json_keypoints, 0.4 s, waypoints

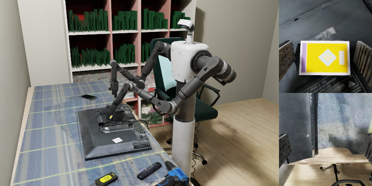R 487 -430 119, 2 1 -100, 0 -100 -1, 80. L 625 -46 102, 42 -28 -86, -54 -84 1, 66. Camera 980 1619 903, -32 -88 -34, -94 34 0
{"right": {"points": [484.5, -430.8, 239.4, 487.3, -379.8, 119.9, 487.0, -479.8, 119.0]}, "left": {"points": [575.3, -12.2, 206.0, 601.8, -82.3, 102.8, 648.8, -10.0, 101.8]}}

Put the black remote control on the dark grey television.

{"right": {"points": [484.5, -430.7, 239.4, 487.3, -379.7, 119.8, 487.0, -479.7, 119.0]}, "left": {"points": [574.1, -10.4, 246.8, 600.6, -80.4, 143.6, 647.4, -8.3, 142.6]}}
